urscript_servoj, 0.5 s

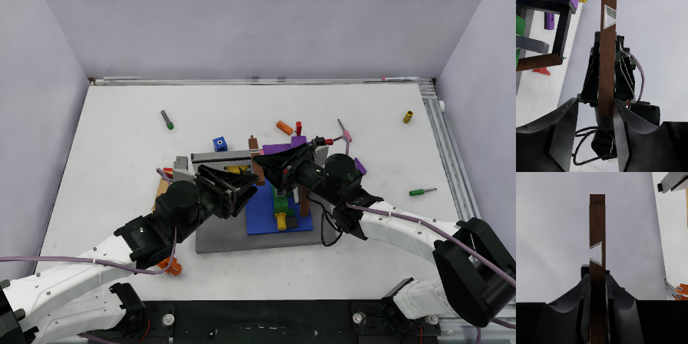R joints 37 79 36 37 -15 99, 291 3 242, 62 78 -9, -20 4 -98, 14. L joints -51 56 35 7 -12 -96, 233 27 245, 76 -59 -26, 23 -12 97, 35. Camera -168 9 954, 52 0 -86, -1 -100 0
servoj([0.6403, 1.3802, 0.6263, 0.6536, -0.2684, 1.7240]) # right
rq_move(215) # right
servoj([-0.8885, 0.9837, 0.6023, 0.1140, -0.2080, -1.6778]) # left
rq_move(153) # left

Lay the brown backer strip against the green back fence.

rq_move(255) # right
servoj([-0.8902, 1.0017, 0.6049, 0.1700, -0.2104, -1.6749]) # left
